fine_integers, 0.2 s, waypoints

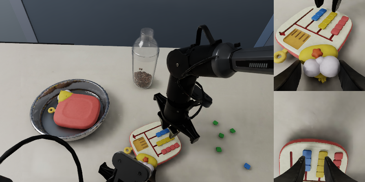R 281 -102 47, -5 1 -100, -85 -52 3, 25. L 178 -26 24, 74 -42 -52, -49 -87 1, 53. Camera 0 7 509, 68 -2 -73, 3 -100 4
28123,-10195,4672,27278,-15290,-728,2530,17818,-2576,2353,24558,-6353,13716,5346

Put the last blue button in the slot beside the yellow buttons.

28479,-14043,4602,28017,-14195,-404,2856,17931,-2346,2328,24623,-6367,13702,1336
